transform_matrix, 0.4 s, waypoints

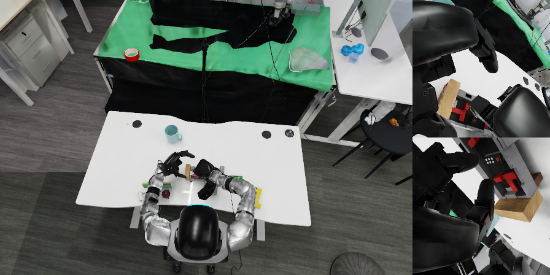R 347 2 74, 28 -10 -95, 29 96 -1, 23, tips -9 70 130, -8 102 129, -48 45 63. L 349 73 150, -14 -84 -52, -92 31 -25, 90, tips 0 -32 132, -3 -138 131, -40 -46 63. Camera -133 -16 1255, 51 1 -86, 5 -100 2
right matrix: -0.915 0.286 0.283 0.347 0.269 0.958 -0.099 0.002 -0.300 -0.014 -0.954 0.074; gripper: 0.023; thumb: -0.009 0.070 0.130; index: -0.008 0.102 0.129; middle: -0.048 0.045 0.063
left matrix: -0.374 -0.917 -0.136 0.349 -0.444 0.306 -0.842 0.073 0.815 -0.254 -0.521 0.150; gripper: 0.090; thumb: 0.000 -0.032 0.132; index: -0.003 -0.138 0.131; middle: -0.040 -0.046 0.063

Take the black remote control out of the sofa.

right matrix: -0.918 0.274 0.286 0.348 0.256 0.962 -0.099 0.002 -0.303 -0.018 -0.953 0.072; gripper: 0.019; index: -0.008 0.103 0.129
left matrix: -0.374 -0.917 -0.137 0.349 -0.443 0.307 -0.842 0.073 0.815 -0.254 -0.521 0.150; gripper: 0.095; thumb: 0.000 -0.033 0.132
